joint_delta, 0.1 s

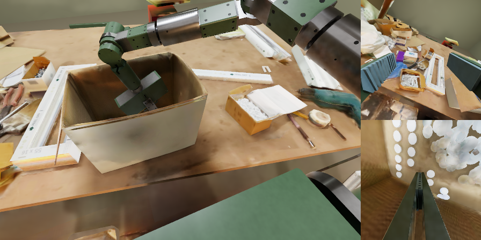R joints 15 102 -24 -59 103 91 -124, 585 -104 26, 12 -34 -93, -16 92 -36, 0. L joints -20 35 -66 -138 -87 123 -87, 419 472 391, 93 -1 -36, 11 -94 31, 86. Torso joints 522. Base. Head -21 49. Camera 135 -21 493, 61 -25 -75, -36 -93 1

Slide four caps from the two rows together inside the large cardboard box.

R506502496497499509503500 B500500500 E500499
